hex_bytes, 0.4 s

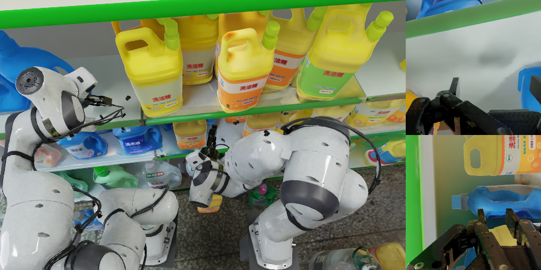R 58 921 546, 19 17 97, 2 99 -17, 32. L -381 740 549, 3 88 47, -100 0 7, 87. Camera 1138, 1 87 49, 100 -1 0

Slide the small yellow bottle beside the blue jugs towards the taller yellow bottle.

5527D270185461C7F2A3580080080080080080000F
